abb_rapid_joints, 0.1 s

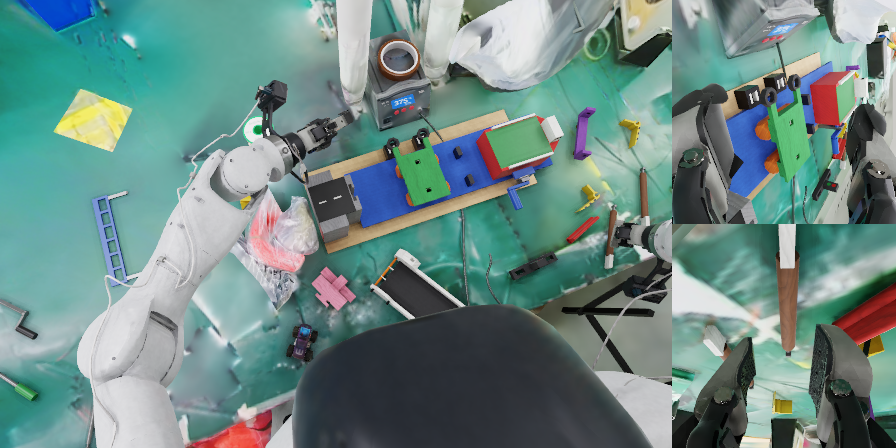R joints -52 13 11 -92 -157 -10 -25, 228 -624 54, 20 -12 -97, 46 89 -1, 36. L joints 26 -75 -20 -59 -27 5 -27, 575 -73 184, 41 -79 -45, -14 -55 83, 70. Camera 193 25 1044, 21 -5 -98, -25 -97 0
T_ROB_R: MoveAbsJ [-52.2,12.7,10.9,-91.9,-157.3,-10.1,-24.9], vmax, fine, tool0;
T_ROB_R: g_MoveTo 36.5;
T_ROB_L: MoveAbsJ [26.0,-74.7,-20.5,-59.4,-26.7,4.7,-27.0], vmax, fine, tool0;
T_ROB_L: g_MoveTo 69.8;

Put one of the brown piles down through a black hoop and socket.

T_ROB_R: MoveAbsJ [-53.1,7.7,10.7,-87.1,-157.9,-9.9,-23.9], vmax, fine, tool0;
T_ROB_R: g_MoveTo 35.4;
T_ROB_L: g_MoveTo 70.2;
